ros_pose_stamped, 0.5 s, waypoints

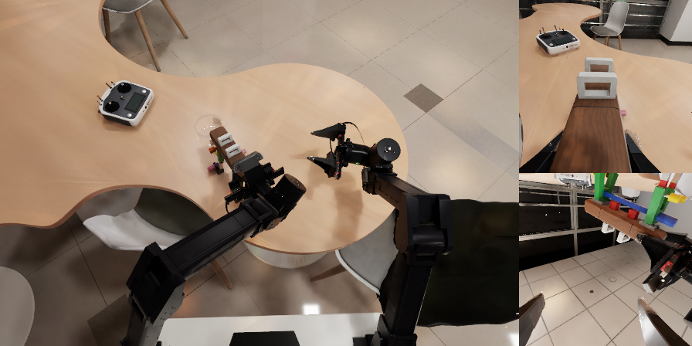R 504 -157 186, 23 97 6, -97 23 -1, 83. L 444 45 170, 84 44 -33, 47 -88 2, 52. Camera 48 6 877, 48 -1 -88, -3 -100 -1
right_pose: {position: {x: 0.5037, y: -0.1571, z: 0.1859}, orientation: {x: -0.428, y: 0.537, z: 0.450, w: 0.571}}
right_gripper: {position: 0.0827}
left_pose: {position: {x: 0.4442, y: 0.0455, z: 0.1696}, orientation: {x: -0.789, y: -0.202, z: -0.565, w: 0.134}}
left_gripper: {position: 0.0520}

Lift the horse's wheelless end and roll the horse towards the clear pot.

right_pose: {position: {x: 0.5037, y: -0.1575, z: 0.1858}, orientation: {x: -0.424, y: 0.536, z: 0.451, w: 0.574}}
right_gripper: {position: 0.0837}
left_pose: {position: {x: 0.4665, y: 0.0502, z: 0.1647}, orientation: {x: -0.797, y: -0.195, z: -0.557, w: 0.130}}
left_gripper: {position: 0.0478}
